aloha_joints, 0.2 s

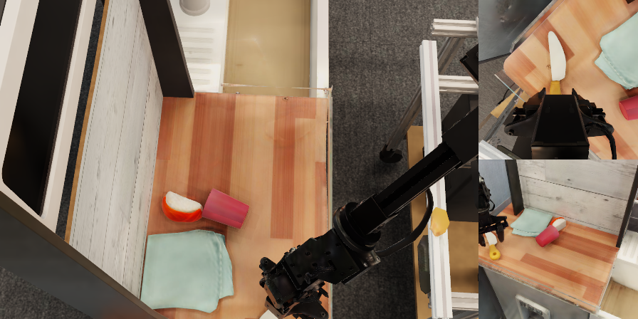R joints 37 31 19 2 39 -17, 267 199 42, 1 1 -100, 79 -61 0, 34. Camera 317 322 782, 4 -37 -93, -100 -10 0
[0.638, 0.538, 0.339, 0.034, 0.688, -0.295, 0.68]

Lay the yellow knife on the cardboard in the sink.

[0.650, 0.537, 0.335, 0.024, 0.702, -0.280, 0.67]
